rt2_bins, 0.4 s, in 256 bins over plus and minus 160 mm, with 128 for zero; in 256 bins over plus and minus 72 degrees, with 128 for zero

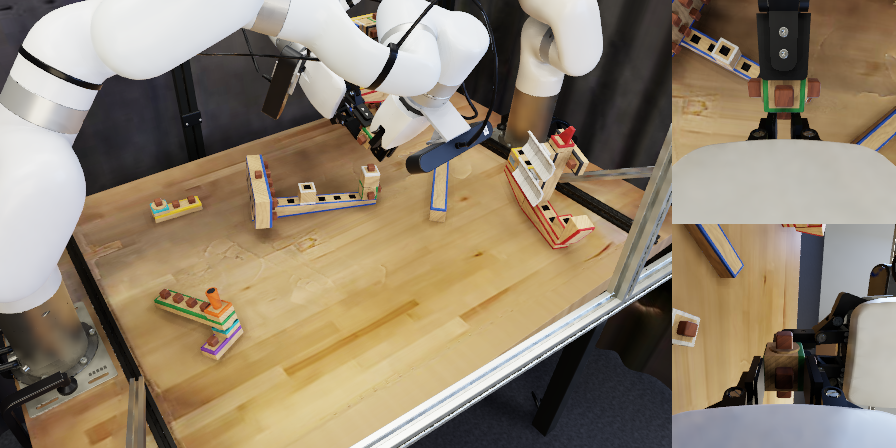R 27 -65 187, -87 -10 -49, -49 -3 87, 31. L -25 -71 160, 49 3 -87, 10 -99 2, 13. Camera -679 499 700, 63 -45 -64, -58 -82 0

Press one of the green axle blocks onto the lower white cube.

0 128 128 129 128 128 128 255 128 128 128 128 128 128 168
